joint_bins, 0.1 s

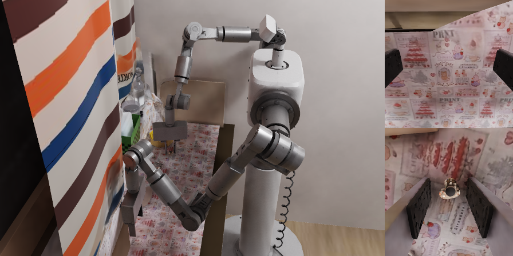R joints 5 108 -52 -77 -70 -46 -21, 460 -160 13, 3 -10 -99, -97 -26 -1, 35. L joints -119 -89 105 -108 -13 134 -21, 483 413 96, 2 -1 -100, -1 -100 1, 94. Camera 114 1491 1303, 12 -82 -56, -99 -14 0

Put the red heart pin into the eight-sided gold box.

126 125 132 128 124 125 129 93 128 128 128 128 128 128 128 255
